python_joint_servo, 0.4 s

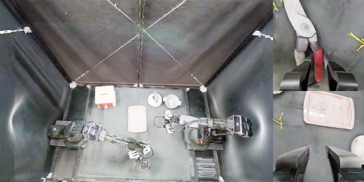R joints -13 -24 51 -1 30 -23, 73 -164 134, 13 52 -84, 97 11 21, 26. L joints -12 38 -13 0 67 54, -114 -13 20, 2 1 -100, 38 -92 -1, 19. Camera -215 21 1247, 44 -1 -90, 2 -100 2
right.servo_j([-0.226, -0.424, 0.894, -0.015, 0.524, -0.399])
right.gripper.move(0.026)
left.servo_j([-0.204, 0.668, -0.228, -0.009, 1.175, 0.938])
left.gripper.move(0.019)

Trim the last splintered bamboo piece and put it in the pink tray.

right.gripper.move(0.027)
left.servo_j([-0.204, 0.672, -0.221, -0.009, 1.160, 0.942])
left.gripper.move(0.000)
